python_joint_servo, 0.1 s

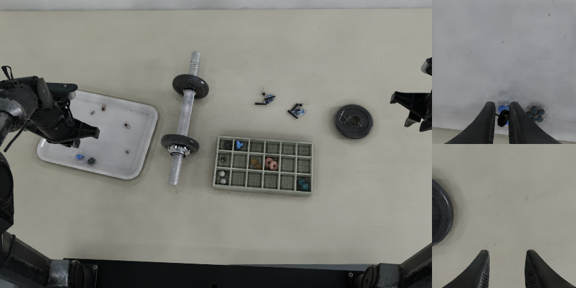R joints -20 108 -78 2 62 -2, 347 -423 107, 3 -1 -100, -33 -94 0, 26. L joints 9 103 -59 0 51 15, 305 350 61, -1 -1 -100, -9 -100 1, 10. Camera 0 2 855, 36 2 -93, 3 -100 -1
right.servo_j([-0.349, 1.880, -1.353, 0.038, 1.084, -0.028])
right.gripper.move(0.026)
left.servo_j([0.150, 1.798, -1.037, -0.005, 0.894, 0.268])
left.gripper.move(0.010)

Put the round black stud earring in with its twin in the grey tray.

right.gripper.move(0.025)
left.gripper.move(0.005)
